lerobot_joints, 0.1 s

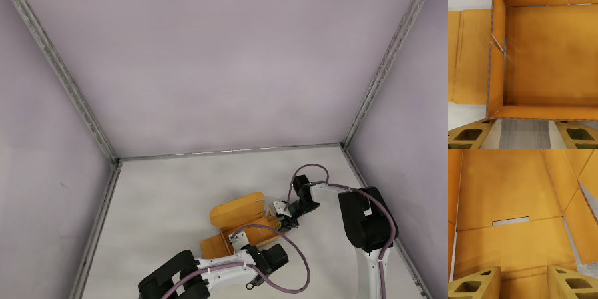R joints 8 126 77 -42 -50 -93, 355 -124 14, -13 76 -64, 99 16 0, 32. L joints -65 114 70 -43 -34 -81, 236 22 30, 52 20 -83, 31 -95 -3, 33. Camera -41 63 884, 68 -2 -73, -7 -100 -3
{"right_j1.pos": 8.4, "right_j2.pos": 126.0, "right_j3.pos": 77.4, "right_j4.pos": -42.3, "right_j5.pos": -50.4, "right_j6.pos": -92.6, "right_grip.pos": 35, "left_j1.pos": -64.7, "left_j2.pos": 114.0, "left_j3.pos": 70.4, "left_j4.pos": -43.5, "left_j5.pos": -34.4, "left_j6.pos": -81.3, "left_grip.pos": 35}

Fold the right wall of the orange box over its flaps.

{"right_j1.pos": 8.8, "right_j2.pos": 126.9, "right_j3.pos": 77.3, "right_j4.pos": -42.7, "right_j5.pos": -47.6, "right_j6.pos": -93.2, "right_grip.pos": 34, "left_j1.pos": -64.4, "left_j2.pos": 113.8, "left_j3.pos": 70.4, "left_j4.pos": -41.7, "left_j5.pos": -34.7, "left_j6.pos": -80.9, "left_grip.pos": 34}
